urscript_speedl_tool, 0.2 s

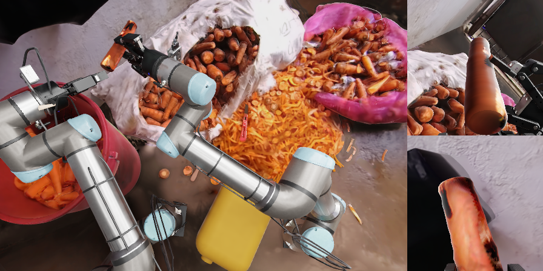R -250 607 437, -82 17 55, 0 95 -30, 46. L -302 605 339, 67 37 65, 66 -70 -27, 62. Camera 1226, -1 97 26, 100 1 0

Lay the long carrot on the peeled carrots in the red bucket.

speedl(in_tool([-0.033, 0.017, -0.008, 0.02, 0.07, 0.07]), a=5) # right
rq_move(229) # right
speedl(in_tool([0.000, 0.000, 0.000, 0.00, 0.00, 0.00]), a=5) # left
rq_move(73) # left
